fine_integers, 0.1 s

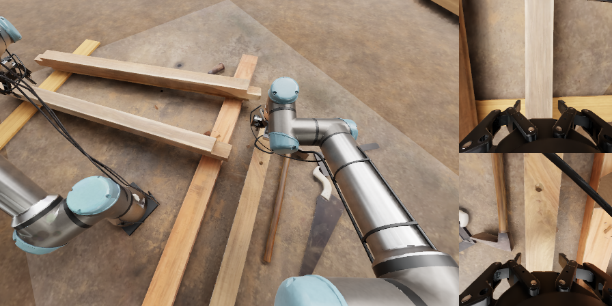R 583 160 100, 20 8 -98, -36 93 0, 87. L 64 1188 105, 0 -1 -100, -94 -33 1, 88. Camera 153 30 761, 34 27 -90, 62 -79 0
58283,15990,10030,-5331,28771,603,8676,6385,118805,10451,25578,-18074,73,8760

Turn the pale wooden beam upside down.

58357,16016,12234,-5334,28757,618,8739,6384,118802,12846,25595,-18082,62,8760
